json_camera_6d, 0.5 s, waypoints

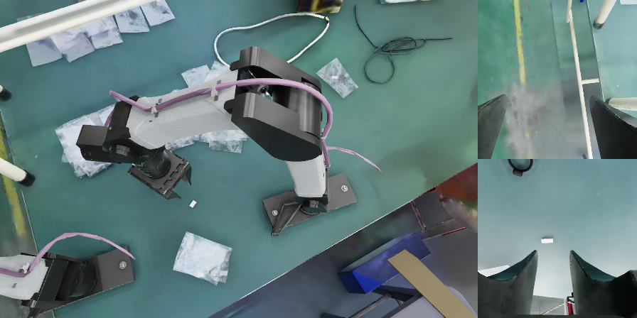R -131 64 683, 3 36 93, 56 -78 28, 34. L -672 -22 419, -30 -52 80, 94 -30 16, 87. Camera 709, 1 -38 -92
{"right": {"position": [-0.131, 0.064, 0.683], "rotation": [-0.828, -0.514, 0.225, 0.561, -0.778, 0.283], "gripper": 0.034}, "left": {"position": [-0.672, -0.022, 0.419], "rotation": [-0.160, -0.798, -0.581, 0.941, -0.301, 0.155], "gripper": 0.087}}

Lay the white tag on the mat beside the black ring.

{"right": {"position": [-0.114, 0.085, 0.684], "rotation": [-0.822, -0.527, 0.217, 0.570, -0.759, 0.315], "gripper": 0.035}, "left": {"position": [-0.672, -0.022, 0.419], "rotation": [-0.158, -0.798, -0.581, 0.941, -0.300, 0.156], "gripper": 0.087}}
